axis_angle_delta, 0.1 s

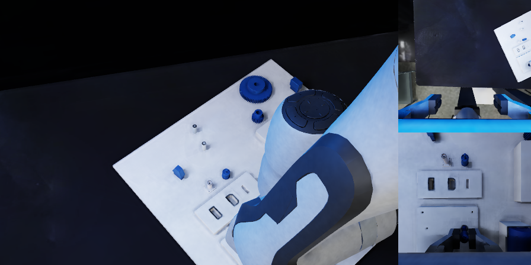R 405 -166 41, 0 0 -100, 45 -89 0, 12. L 321 258 307, -4 0 -100, 0 -100 0, 78. Camera 128 27 750, 54 -13 -83, -23 -97 0

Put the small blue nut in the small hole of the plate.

right position: 0.0 0.0 -0.4; gripper: 0.0
